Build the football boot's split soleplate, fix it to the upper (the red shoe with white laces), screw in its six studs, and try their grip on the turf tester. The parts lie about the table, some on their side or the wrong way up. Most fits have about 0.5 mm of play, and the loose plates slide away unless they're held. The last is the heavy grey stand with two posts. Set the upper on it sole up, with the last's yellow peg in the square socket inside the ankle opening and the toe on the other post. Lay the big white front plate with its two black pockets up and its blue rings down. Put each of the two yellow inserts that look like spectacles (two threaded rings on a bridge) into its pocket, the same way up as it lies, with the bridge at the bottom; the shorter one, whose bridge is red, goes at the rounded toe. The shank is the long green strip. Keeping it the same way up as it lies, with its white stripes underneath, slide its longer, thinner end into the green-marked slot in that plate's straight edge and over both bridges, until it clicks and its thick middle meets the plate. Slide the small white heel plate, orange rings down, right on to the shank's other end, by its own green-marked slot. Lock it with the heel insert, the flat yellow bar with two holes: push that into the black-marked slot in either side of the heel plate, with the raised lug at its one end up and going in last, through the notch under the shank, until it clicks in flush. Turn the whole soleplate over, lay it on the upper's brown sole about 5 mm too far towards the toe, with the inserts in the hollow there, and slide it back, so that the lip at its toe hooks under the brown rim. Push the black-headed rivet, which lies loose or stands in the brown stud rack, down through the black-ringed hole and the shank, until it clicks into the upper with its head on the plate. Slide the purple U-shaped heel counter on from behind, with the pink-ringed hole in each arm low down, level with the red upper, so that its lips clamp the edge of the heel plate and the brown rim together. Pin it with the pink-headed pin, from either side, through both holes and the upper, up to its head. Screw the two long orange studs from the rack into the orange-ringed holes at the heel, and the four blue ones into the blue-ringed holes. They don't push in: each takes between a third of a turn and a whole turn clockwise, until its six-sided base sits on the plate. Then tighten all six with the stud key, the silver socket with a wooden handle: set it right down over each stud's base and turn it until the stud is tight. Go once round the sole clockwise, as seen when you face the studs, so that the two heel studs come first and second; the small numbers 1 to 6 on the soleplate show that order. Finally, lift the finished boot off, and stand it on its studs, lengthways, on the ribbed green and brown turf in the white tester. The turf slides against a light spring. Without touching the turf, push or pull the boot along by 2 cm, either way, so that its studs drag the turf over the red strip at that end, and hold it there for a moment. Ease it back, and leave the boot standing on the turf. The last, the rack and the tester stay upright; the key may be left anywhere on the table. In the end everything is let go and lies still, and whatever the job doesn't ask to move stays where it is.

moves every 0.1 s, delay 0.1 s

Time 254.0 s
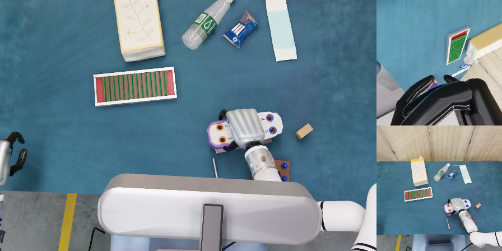C579 R524757293437577491486500599077e593679240 L395736283563567540495453588013e377666214

R496500498
R501482499
R506465499501498500500
R507466497507494495500
R505478491511489492500
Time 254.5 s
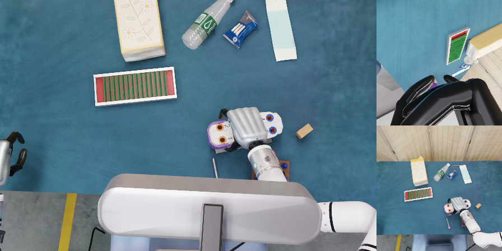C579 R524749292438578490482498598079e595673240 L395736283563567540495453588013e377666214

R500490491508491495482
R502496498504497498482
R501499499501499499471
R499499498501499499479
R500498497503496498481
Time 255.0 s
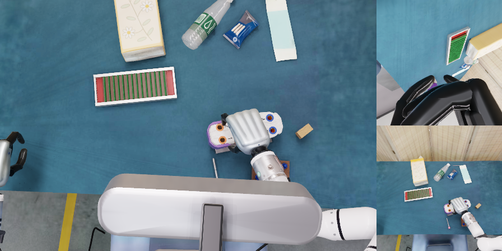C579 R525745289444583492473491596048e598671239 L395736283563567540495453588013e377666214

R498497494505493497490
R499497490509490494500
R499496487512487492500
R498497485512486492500
R498497485512486492500
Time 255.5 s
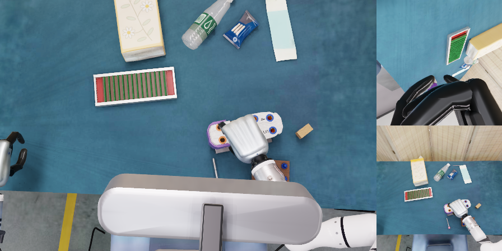C579 R524743285454589496456482588033e599671237 L395736283563567540495453588013e377666214

R499498486513487492500
R499499487513487492500
R498500486512486492500
R497500485512486491500
R499500485512486491500
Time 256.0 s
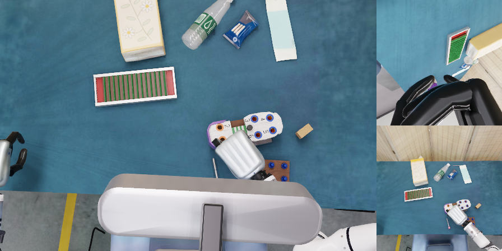C579 R524742278468595507433473569033e602673233 L395736283563567540495453588013e377666214

R498500486512486492500
R499501486513486491500
R499503485513486491500
R499504485512486492500
R498504485512486492500
